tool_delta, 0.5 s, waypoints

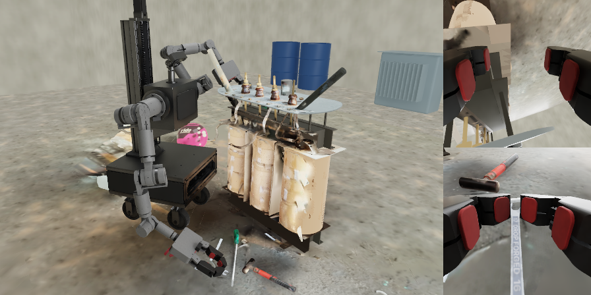R 12 1162 1373, 84 47 -27, -31 1 -95, 3. L 149 493 2289, 51 84 -19, 75 -33 56, 106. Camera 1199, 0 34 94, 100 0 0

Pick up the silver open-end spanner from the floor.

R518507525497500502498 L500500500
